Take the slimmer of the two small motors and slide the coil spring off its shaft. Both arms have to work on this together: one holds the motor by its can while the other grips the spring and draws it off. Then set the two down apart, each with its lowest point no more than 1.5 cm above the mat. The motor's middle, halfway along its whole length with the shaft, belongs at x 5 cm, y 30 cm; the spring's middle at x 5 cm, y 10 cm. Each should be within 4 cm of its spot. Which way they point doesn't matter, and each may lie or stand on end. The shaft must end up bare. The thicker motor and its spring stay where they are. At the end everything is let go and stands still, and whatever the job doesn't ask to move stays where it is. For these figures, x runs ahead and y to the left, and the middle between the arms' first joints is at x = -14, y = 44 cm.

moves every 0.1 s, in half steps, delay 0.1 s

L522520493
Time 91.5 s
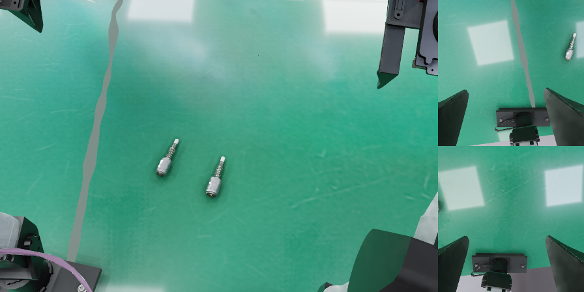C559 R562598329507589545598501482087 L428598357508589545598501480087

L543540486497502501500
L553546479
L555540473500502500500
L555538473
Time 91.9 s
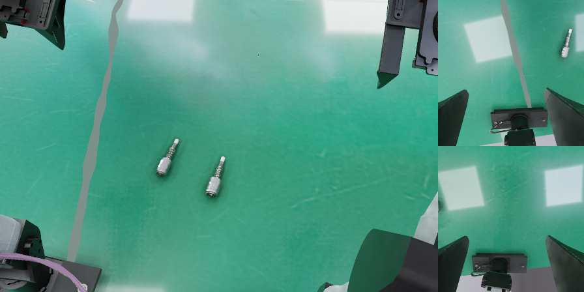C559 R562598329507589545598501482087 L435606355510591541597500477087

L559542473500500500500
L539530480
L539532482500496500490
L545536483502498501490
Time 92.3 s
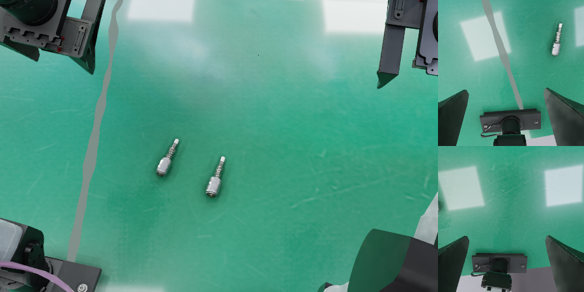C559 R562598329507589545598501482087 L444614352510592539597500474085

L556544476500502500494
L539530480
L539532482500498500493
L545538483503498499493
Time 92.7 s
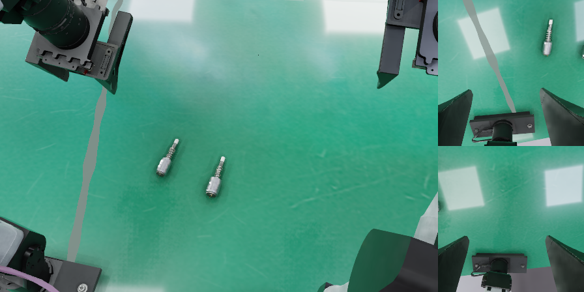C559 R562598329507589545598501482087 L452621349511593536596500472076

L555548478500500500500
L537534482
L535536485500498500494
L538548489500498500494
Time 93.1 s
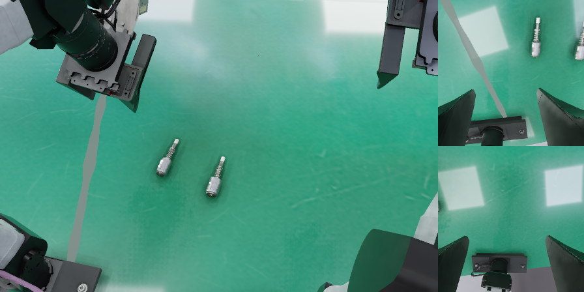C559 R562598329507589545598501482087 L460629345512593535595500469070

L547564481497502501500
L533550487
L528554487497498503493
L531562490499496502493
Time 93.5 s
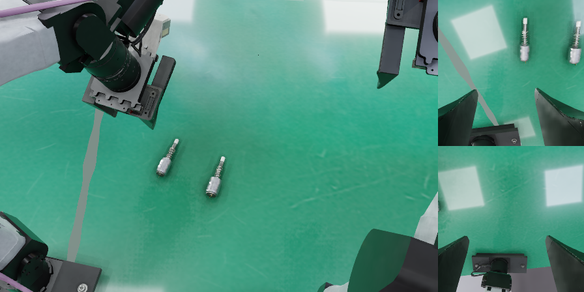C559 R562598329507589545598501482087 L467637343513593534594499467064

L533572487
L522558487
L514550490
L510544495
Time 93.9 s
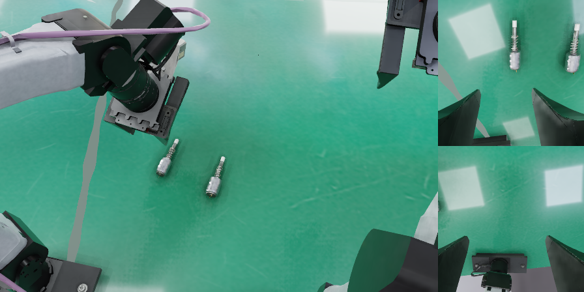C559 R562598329507589545598501482087 L472647341512594533594499467059

L508544495
L504540495
L505532498
L503526497
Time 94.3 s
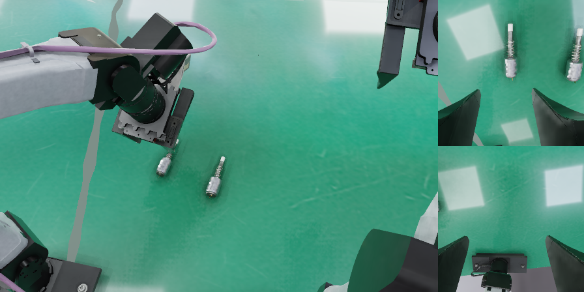C559 R562598329507589545598501482087 L473654341512593533595499468059

L503522497
L503522497
L503522497
L504524495
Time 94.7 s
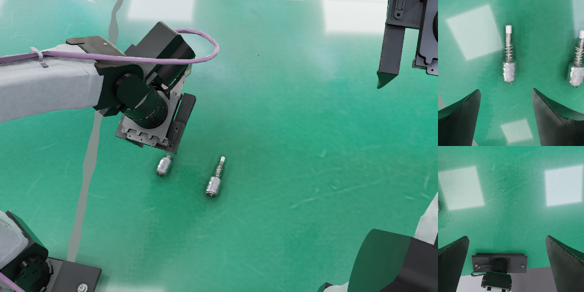C559 R562598329507589545598501482087 L474657341512593533595499468059

L501518496
L501510498
L500506500
L502504501
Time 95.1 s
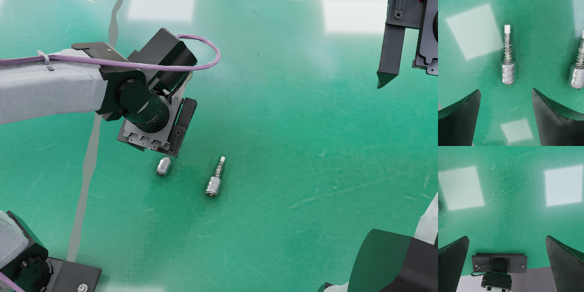C559 R562598329507589545598501482087 L474659340512594533595499468059

L502504501
L502504501
L500504500
hold
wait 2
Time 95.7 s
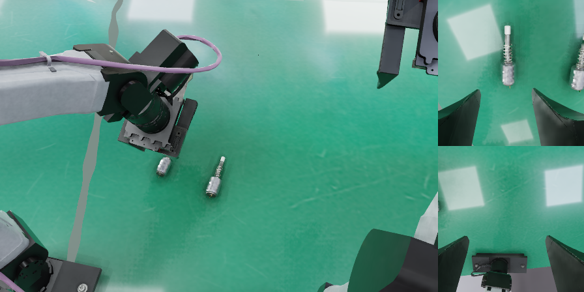C559 R562598329507589545598501482087 L474659341511593534595500469059

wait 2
L501524498
L501548496
L496562492497500501493
L495562490497498503494
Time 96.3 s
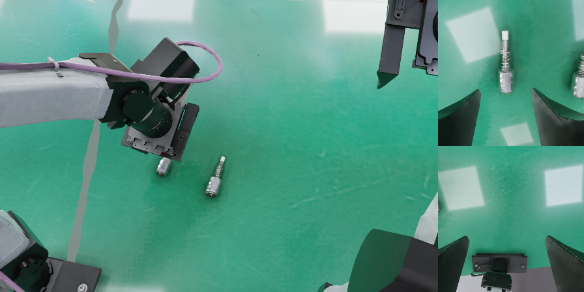C559 R562598329507589545598501482087 L475664341512593535595500469057

L496544494497498501482
L498532495499498502486
R486520497499500508500 L499516497500500500470
R470540493496498516500 L500506500500500500477
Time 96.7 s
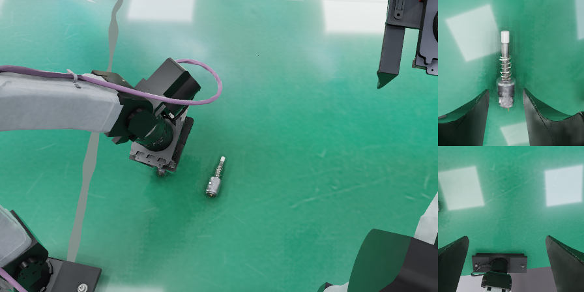C559 R562598329507589545598501482087 L474672340511593534595500469034

R457550490498498527500 L500500500500500500480
R444546490502500535500 L500498500500500500489
R440540490504500542493 L504476500498500493489
R439538492502500546493 L508452496494500487489
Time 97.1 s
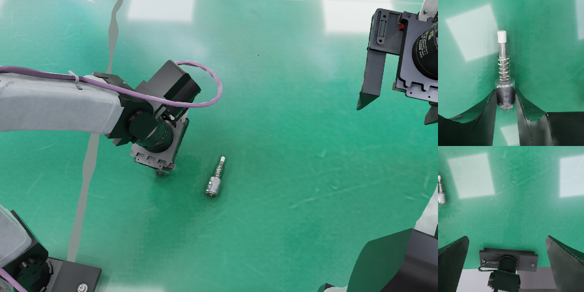C559 R557609327495592539598512483086 L474672340511593534595500469021

R443536494502500546489 L525436490491500473490
R444532496504500546492 L549422495493500457490
R444528496504498546488 L565426497492498446490
R444526496503498548492 L566438488489498445490
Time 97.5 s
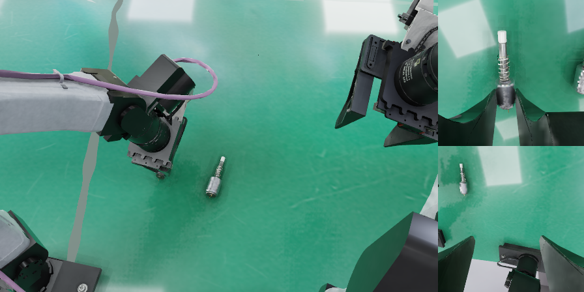C559 R550619326476591535593532481072 L476668336519594529595491469021

R446526497503498548489 L568450483487498444490
R447528499503500548493 L563460474484500445490
R447532499503498548489 L557468468481500448490
R444534501503498548493 L556468465479500447490
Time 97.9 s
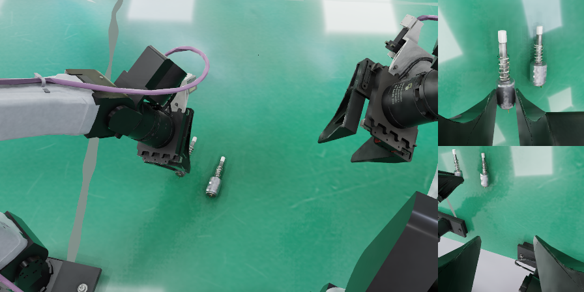C559 R543626324456584532583551480058 L486663334541587525589466471021

R442540502501498549489 L558464464479500447490
R440544501501498549492 L559462462479500447490
R435546502500498545488 L565458458481500454490
R434544505501500537493 L567458452482502461490
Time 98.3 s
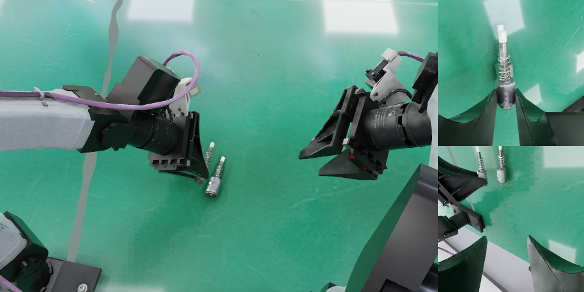C559 R535636323439573531571568479044 L495661330561577520579444475021

R437534504500500530500 L564460453484502468490
R443524504497500525500 L558464460487502478490
R450516507497502518500 L547470466490502488490
R459512508497502514500 L542474473495500492490
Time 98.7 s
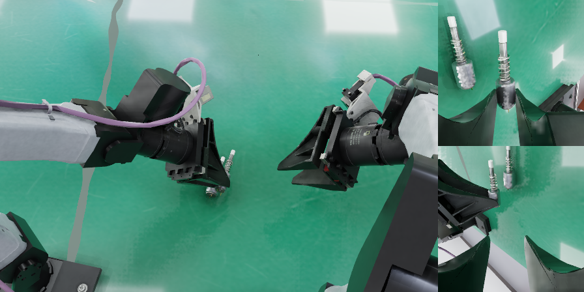C559 R528645323432566531564575481038 L504658324571569516571433478021

R464506504496502511500 L539474487498498493490
R471504504497502509500 L536472496500498494490
R475502504499502508500 L533472504503498493490
R477500504499502508500 L534468506503498493490
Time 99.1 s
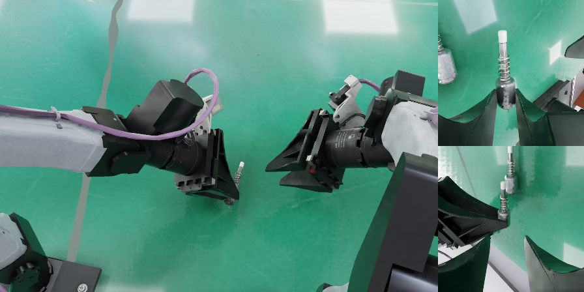C559 R524648324431565531562576480038 L507658319570570514571432480021

R478500502499502508500 L535468504503500493490
R477500504500500506500 L535466504503500493490
R478500502500500506500 L531468503503500493490
R484496503500500506500 L526470505503500493490
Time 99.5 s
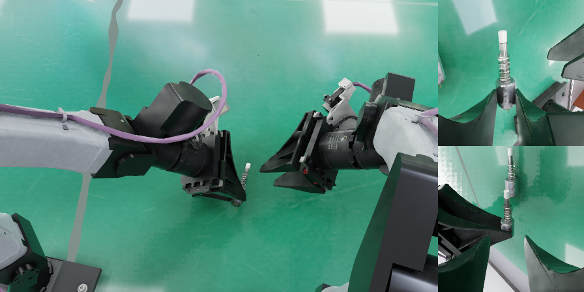C559 R521650325431565531562576479038 L510657318570570514571432481021

R487494500500500506500 L521472508503500493490
R491492501 L520472510503500493490
R491492501 L520470510503502493490
R491492501 L520470510503502491490
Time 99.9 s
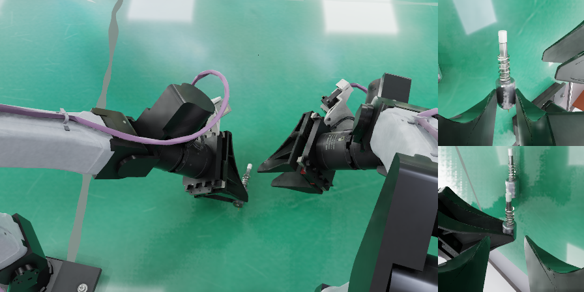C559 R521650325430565531561576478038 L511657318570570514571432481021

R491492501 L518470509503502491490
R491492501 L513478505503502493490
R494494500 L509482503
R496496500 L506486500
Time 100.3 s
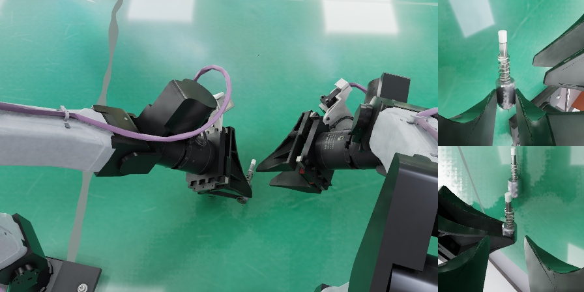C559 R520650325429564531560577478038 L512655319572568515570431480021

L504490500
L503494499
L500494500
L500496500
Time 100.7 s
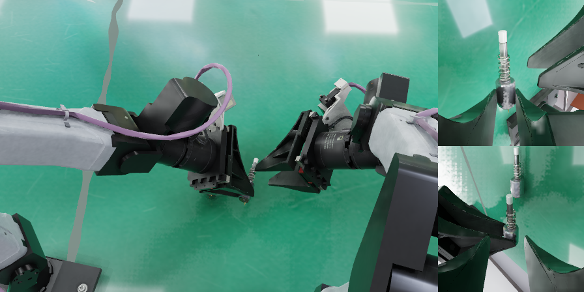C559 R520649325429563531559578479038 L513654319573567515569430480021

hold
hold
hold
hold
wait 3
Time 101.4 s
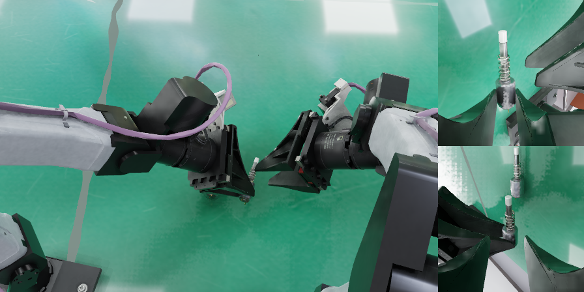C559 R520649325429563531559578479038 L513654319573567515568430480021

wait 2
R491510507
R480522514
R472528511497500501494
R474532507491502501494
R482530504487504500488
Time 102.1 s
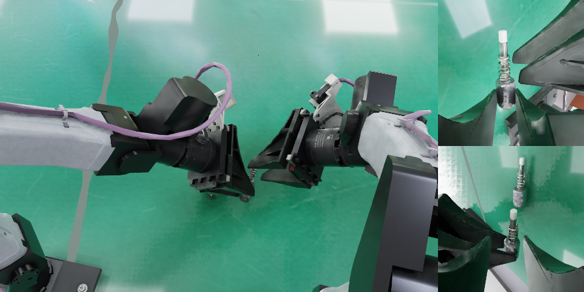C559 R516651328428561533560578485035 L513654319573567515568430480021

R487528501487504500491
R496524500487504500480
R498518499489504500484
R498512499491502501489
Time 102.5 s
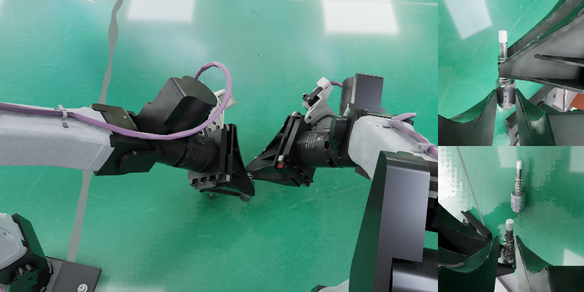C559 R514654329430563532561577482015 L513654319573567515568430480021

R496506499494502504500 L499504497
R500506511494500504500 L499504497
R504506523494500504500 L499504497
R510502542
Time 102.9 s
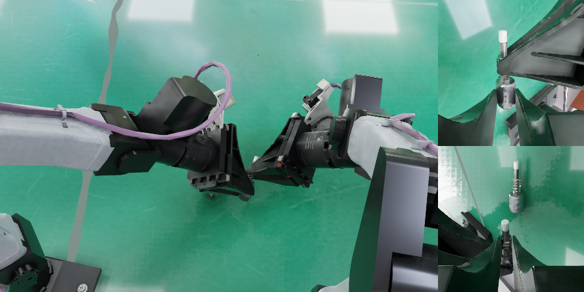C559 R514655329429563532560577480011 L513654320573567516569430480020

R518500556 L501500496
R520498556 L503498493
R521498548 L503498491
R519498541 L503498491
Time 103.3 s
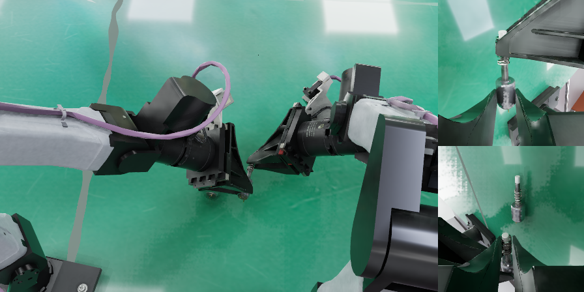C559 R515655335428562530559578479011 L513654321572567517569431480020

R518500539 L503500491
R517500536 L503500493
R515500533 L503500493
R515500533 L502500494
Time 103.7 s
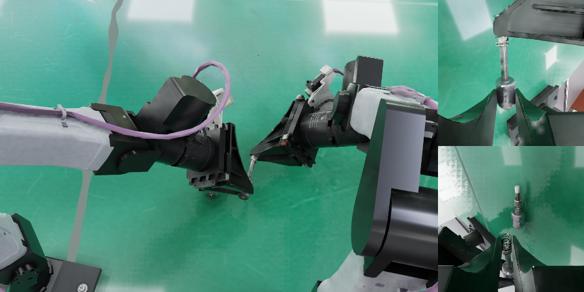C559 R516655338428563530558578478011 L513654320572567516569430480020

R515500533 L502500494
R513500528 L502500494
R511498523 L501500496
R510498519
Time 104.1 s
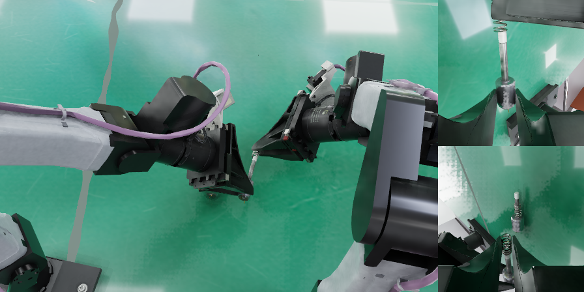C559 R517655341428563530559578478011 L513653319574566514568429480020

R510498519 L494508511502494505490
R510498519 L493508519504492506490
R510498519 L493508519506492507490
R508498512 L494508517504492506490
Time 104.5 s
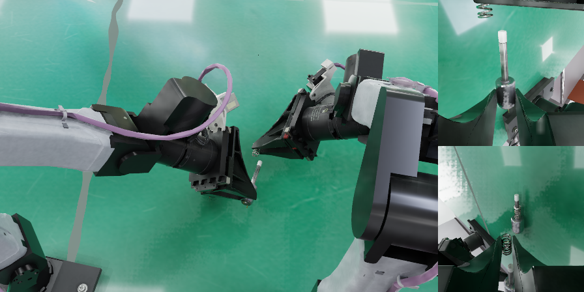C559 R517655342428563530559578478011 L514653317575565511566428479020

R506500507 L494506515504494506490
R504500501 L496504511503496503490
L499500508
L501498503
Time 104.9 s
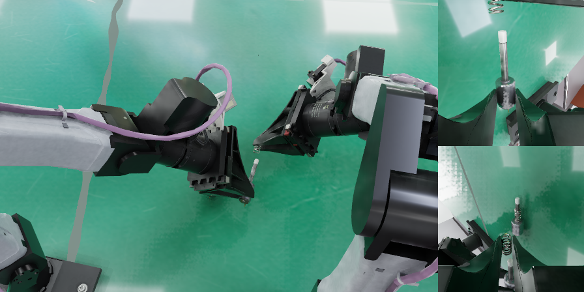C559 R518655343428562531559578480011 L513654319573567514568430479020

hold
hold
hold
hold
R527504484497502490490 L507506492503500510490
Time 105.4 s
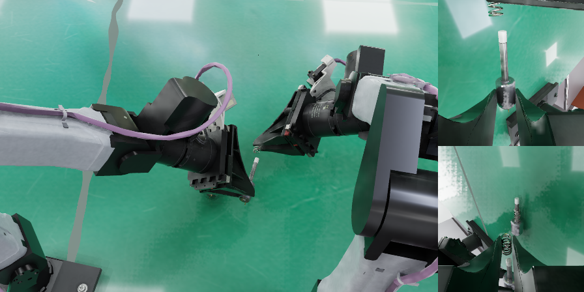C559 R518655343428563531560578480011 L513654319573567515568430479020

R552508468494502481490 L514512486505500521490
R554508471498500478504 L516512487508500520490
R562506472504496467500 L516510491511498521490
R568502467502496460490 L511512493514498526490
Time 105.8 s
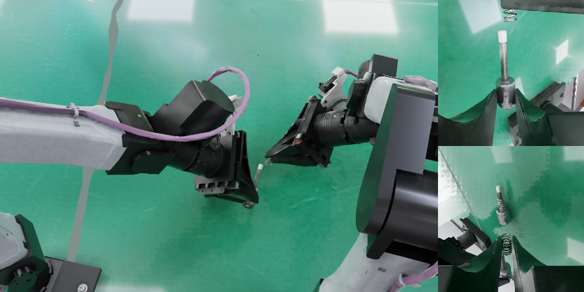C559 R524658337433570526564572473011 L515655317566573514574437478020

R561498474503496463490 L510510495511498521490
R565502473503496458504 L511510498513498522490
R570504466498496454500 L510512495515496529490
R578506456494498449490 L514514492515498533490
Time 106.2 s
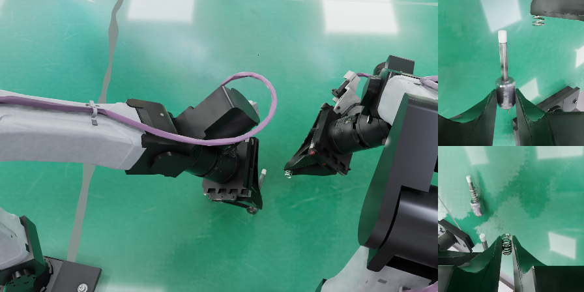C559 R533658332446581522576559472011 L516657315555582517583450474020

R582508456491498443490 L515514495518496532490
R588508454489498443504 L513514499520496533490
R590510448487498442500 L511516498520494533490
R592512442487498444490 L511516500519494530490
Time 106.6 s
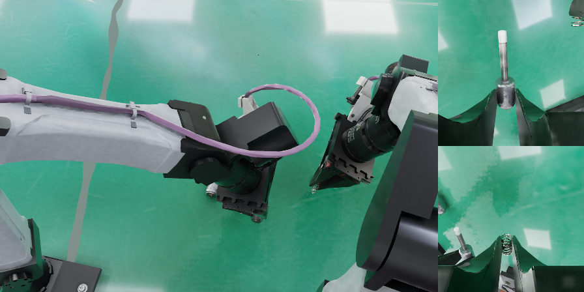C559 R544660325467593516588536470011 L519659312538590522590470469020

R589512437485498448490 L511516500517492530490
R572514439486500458504 L507514503513492522490
R567520435487500467500 L510516502515492518490
R567524433488500474490 L506516500512492519490
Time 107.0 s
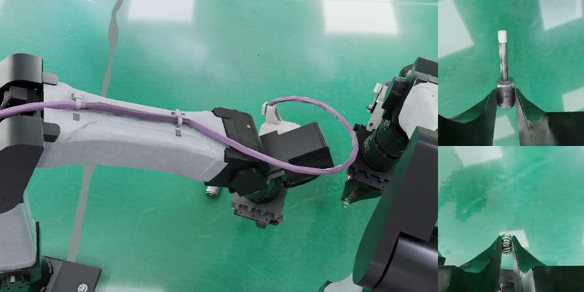C559 R557660319490599511594513469011 L520662311523593528594487467020

R570526432489498477490 L506518496512494519490
R556522448494496483504 L505516498512494515490
R539528457496494488500 L505522498510494508490
R530532464498496493490 L505528498507494505490
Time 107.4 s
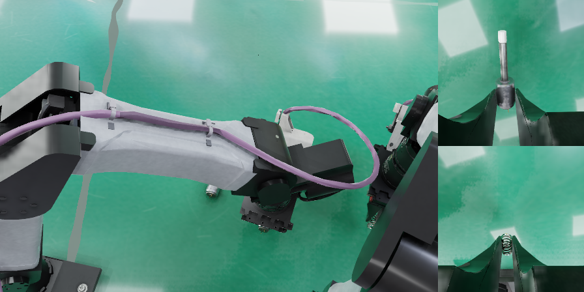C559 R567664312498600507594504467011 L522664310514594531594498467020

R522534463498496495490 L503532497505494504490
R517534466496496499504 L505530498504494501490
R509532469494496500500 L506526496504496501490
R506530472494498500490 L503522497504496501490
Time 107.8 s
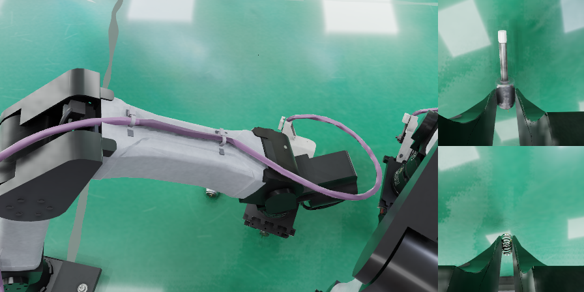C559 R572667309501600509595502468011 L522668309511594532595500467020

R502530473494498500490 L501520496504496501490
R502530473494500500504 L501518496504496500490
R500530472493500502500 L501518496504496500490
R500528472493500502490 L498522495504496501490
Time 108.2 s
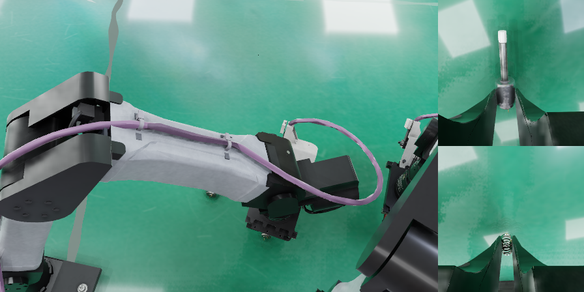C559 R574670308502600509595501469011 L524670309512594533594499467020

R497524473 L493522495503494503490
R496520477495500502504 L493520497503494503490
R492518480 L493516497503496503490
R490516481495500502490 L493514497503496503490
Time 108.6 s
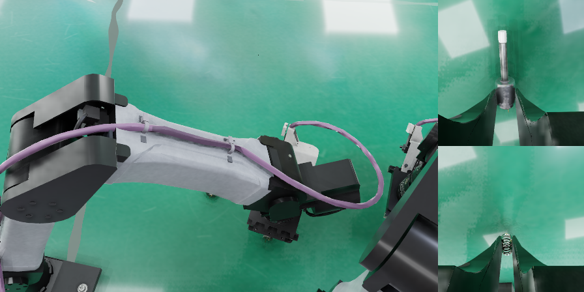C559 R575671307502600508595501470011 L524671309512594533595500468020

R489516483 L493512497503496503490
R489516483496502500504 L493512497503496503490
R492512486 L492510499
R496506492497502501490 L494508500
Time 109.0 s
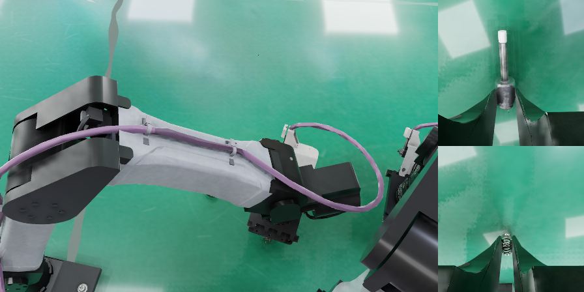C559 R574672305501600507595501470011 L524671308511593534595500468020

R500502496 L493508502
R499502497500500500504 L494508500
L494506498
R501500498500500500490 L496504499
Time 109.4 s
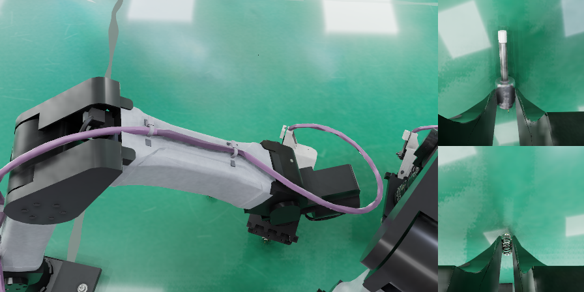C559 R574673304500600506595501470011 L523672309510593535595501469020

hold
R502498501500500500504
hold
R501498503500500500490
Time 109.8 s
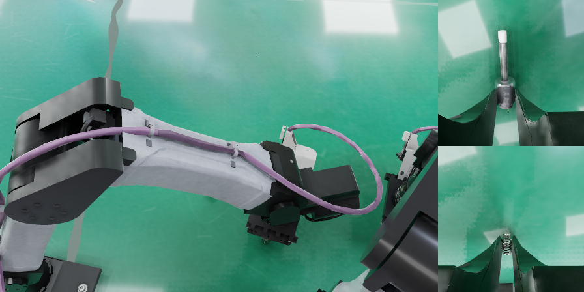C559 R574673304500600506595501469011 L523672309510593535595501469020

R502498501500500500533 L498500499500500500524
R502496501500500500534 L498498499500500500524
R500486500500500500540 L499486497500500500536
R500474500501500498519 L501474496501500498519
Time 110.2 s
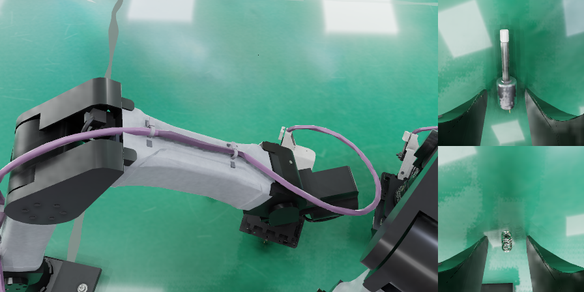C559 R574673304500600506595502469047 L523673308509593535595502469047

R503446499503500497515 L501444492501500498514
R507416503507500494506 L503414491
R514390509512500492500 L516378491502500490500
R515380510512500492500 L529350491503500482500
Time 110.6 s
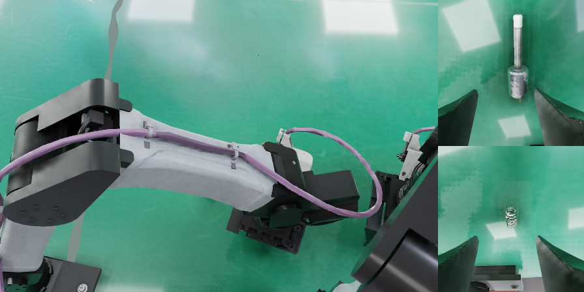C559 R572666301497600502595503469065 L519670306503594533595509469065

R515414512512498492500 L531376497504498478500
R515452516512498492500 L528418500503498480500
R508478512507498494500 L515454501502498488500
R505484508 L510466502501498492500
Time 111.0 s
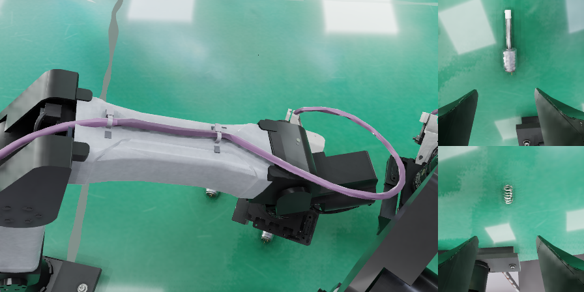C559 R573655301500600505595502469065 L522657305507594534595504469065

R505484508506498496500 L512466502502498490500
R505484508506498496500 L512466502502500490500
R505484508505498498500 L512468502501500492500
R504488508 L508472501501500492500
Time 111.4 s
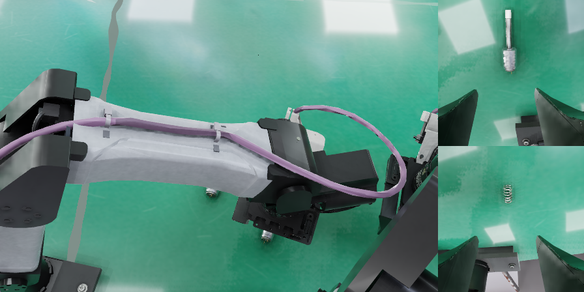C559 R573654301500600505595501469065 L522655306508594534595503469065

R500494504 L506482500
L500492500
hold
hold
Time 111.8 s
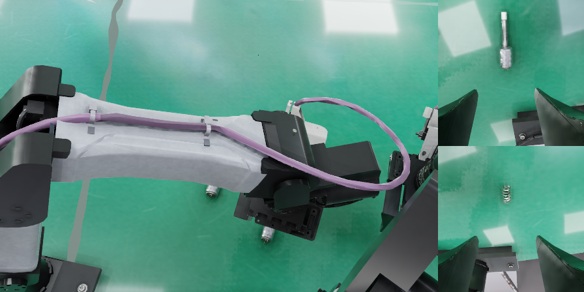C559 R574653302501600506595501469065 L523652306511593535595500469065

hold
hold
hold
hold
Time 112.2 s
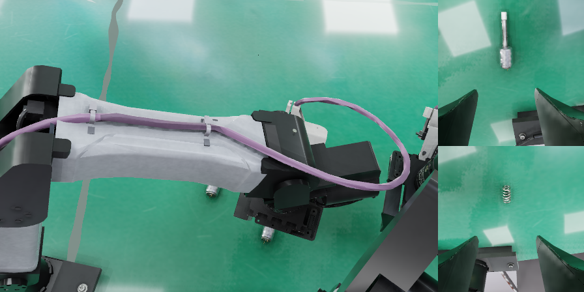C559 R574653302501600506595501469065 L523652306511593535595500469065

hold
hold
hold
hold
